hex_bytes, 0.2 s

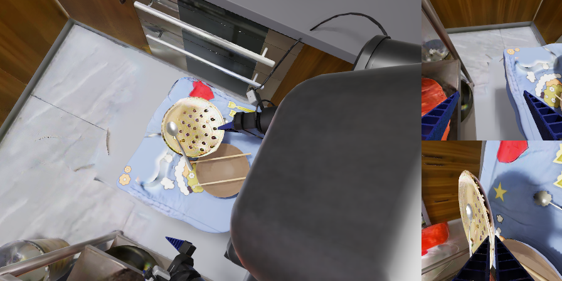R 34 984 224, -81 57 10, 57 82 -5, 9. L -147 888 -154, -66 60 45, 55 -1 83, 103. Camera 1093, 0 98 18, 100 0 0

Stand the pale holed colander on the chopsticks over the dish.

6F487471D834735789FFF800800800800800800000
